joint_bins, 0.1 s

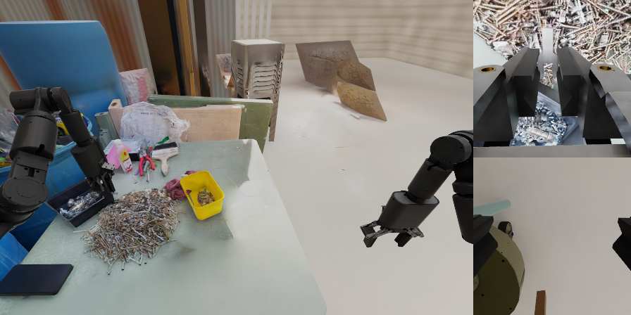R joints -50 59 86 -106 41 140 16, 459 -433 65, 2 -3 -100, -1 -100 3, 78. L joints 2 82 54 25 37 -108 -72, 642 456 104, 1 0 -100, -100 -7 -1, 13. Torso joints 0. Base. Camera 114 0 626, 82 0 -58, 0 -100 0

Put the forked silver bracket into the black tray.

128 128 128 128 128 128 128 255 133 115 128 135 127 145 128 0 128 128 128 127
